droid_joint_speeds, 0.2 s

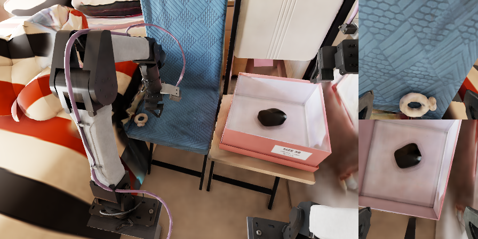R joints -12 75 90 -78 -6 -11, 282 -274 305, 46 0 -89, 1 -100 0, 90. L joints -3 113 86 -64 0 78, 367 209 91, -1 0 -100, -99 -16 1, 89. Camera -82 -5 559, 63 19 -76, 18 -98 -10

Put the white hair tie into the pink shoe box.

[0.00, 0.00, 0.00, 0.00, 0.00, 0.00, 0.00, 0.25, 0.05, -0.18, 0.20, -0.10, 0.32, 0.00]
